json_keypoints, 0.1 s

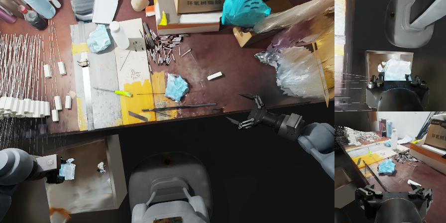R 400 -299 853, 51 66 -56, 79 -61 0, 103. L 229 391 801, -23 -1 -97, -97 -8 23, 51. Camera 334 -26 1646, 9 -2 -100, -13 -99 1
{"right": {"points": [338.3, -377.7, 919.5, 351.0, -261.4, 852.6, 448.1, -336.4, 853.0]}, "left": {"points": [256.2, 392.0, 918.4, 194.8, 388.0, 809.5, 263.5, 393.4, 793.5]}}

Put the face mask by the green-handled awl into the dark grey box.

{"right": {"points": [338.2, -377.6, 919.3, 350.7, -261.0, 852.6, 448.2, -336.3, 853.0]}, "left": {"points": [205.0, 391.3, 886.0, 135.9, 397.1, 782.9, 196.9, 399.1, 762.2]}}
